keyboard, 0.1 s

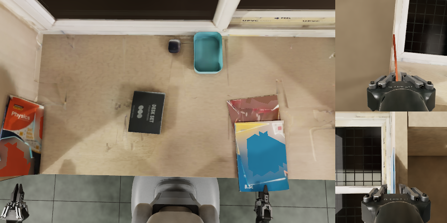R 354 897 -195, 11 1 99, 0 100 -1, 30. L -587 809 -181, 1 3 100, 99 -11 -1, 13. Camera 905, -3 99 12, 100 4 0

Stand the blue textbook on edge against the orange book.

R> w2 x10 L> x1
